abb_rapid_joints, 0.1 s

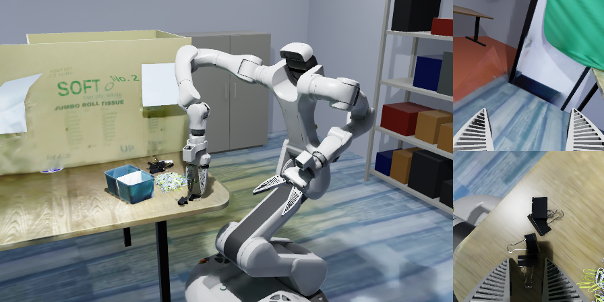R joints 47 -60 -139 -130 137 -41 -45, 210 -189 35, 8 5 -100, 49 -87 0, 49. L joints 141 -18 -9 -167 -16 31 -11, 212 266 156, 93 2 -38, 14 -94 30, 119. Base. Camera 1108 1216 816, -56 -75 -34, -80 60 0
T_ROB_R: MoveAbsJ [47.2,-60.1,-139.2,-130.5,136.6,-41.1,-45.1], vmax, fine, tool0;
T_ROB_R: g_MoveTo 48.6;
T_ROB_L: MoveAbsJ [141.0,-18.4,-9.0,-166.5,-15.9,30.5,-10.9], vmax, fine, tool0;
T_ROB_L: g_MoveTo 119.0;
Set_base [0.0,0.0,0.0];

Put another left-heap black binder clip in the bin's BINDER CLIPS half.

T_ROB_R: MoveAbsJ [45.6,-59.5,-139.2,-129.8,135.4,-40.2,-44.5], vmax, fine, tool0;
T_ROB_R: g_MoveTo 49.7;
